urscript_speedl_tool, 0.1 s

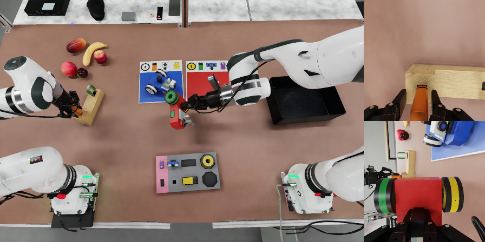R 0 770 368, -91 42 -2, 42 91 1, 19. L -528 827 368, 1 100 -4, 20 3 98, 42. Camera 936, -2 93 36, 100 2 0

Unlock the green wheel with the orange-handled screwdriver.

speedl(in_tool([-0.005, -0.001, -0.003, 0.00, 0.00, 0.00]), a=5) # right
rq_move(255) # right
speedl(in_tool([0.000, 0.000, 0.000, 0.00, 0.00, 0.00]), a=5) # left
rq_move(136) # left
